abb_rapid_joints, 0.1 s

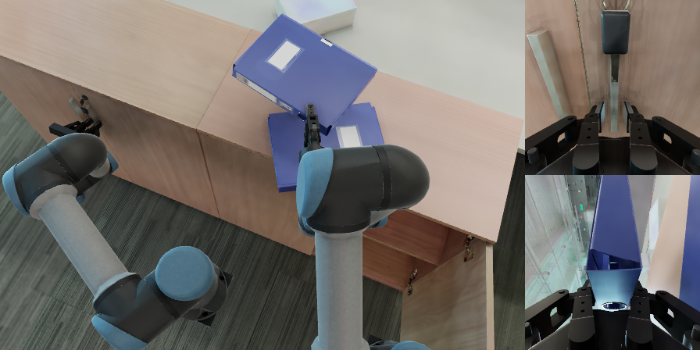R joints -152 -41 122 -261 -93 90, 499 152 172, 91 43 0, 0 0 -100, 34. L joints -117 1 66 -205 -146 37, 399 886 -207, 93 0 -38, 0 -100 0, 25. Camera -133 15 1213, 37 16 -91, 39 -92 0
T_ROB_R: MoveAbsJ [-152.1,-41.3,122.1,-260.7,-92.8,90.1], vmax, fine, tool0;
T_ROB_R: g_MoveTo 34.3;
T_ROB_L: MoveAbsJ [-116.7,0.9,66.5,-205.2,-145.8,36.7], vmax, fine, tool0;
T_ROB_L: g_MoveTo 24.8;

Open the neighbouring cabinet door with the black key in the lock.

T_ROB_R: g_MoveTo 0.0;
T_ROB_L: MoveAbsJ [-116.8,1.1,66.1,-205.2,-145.7,36.6], vmax, fine, tool0;
T_ROB_L: g_MoveTo 25.1;
